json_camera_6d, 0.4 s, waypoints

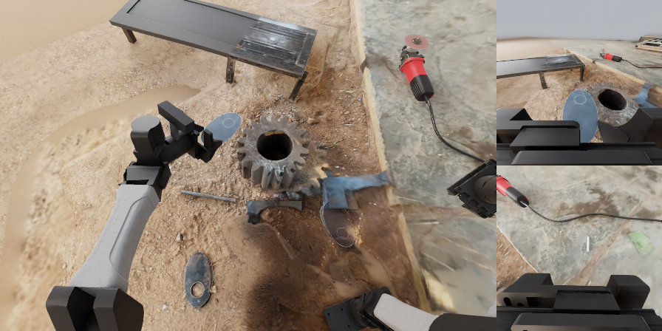R 525 84 574, 49 4 87, 59 72 -36, 36. L -112 -83 666, 63 -53 57, 76 57 -31, 72. Camera 764, -1 -44 -90
{"right": {"position": [0.525, 0.084, 0.574], "rotation": [0.642, -0.693, -0.327, 0.591, 0.720, -0.364], "gripper": 0.036}, "left": {"position": [-0.112, -0.083, 0.666], "rotation": [0.165, -0.628, -0.760, 0.762, 0.571, -0.305], "gripper": 0.072}}

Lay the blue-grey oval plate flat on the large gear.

{"right": {"position": [0.531, 0.082, 0.577], "rotation": [0.641, -0.694, -0.328, 0.594, 0.719, -0.361], "gripper": 0.037}, "left": {"position": [0.020, -0.066, 0.664], "rotation": [0.141, -0.621, -0.771, 0.790, 0.541, -0.291], "gripper": 0.032}}
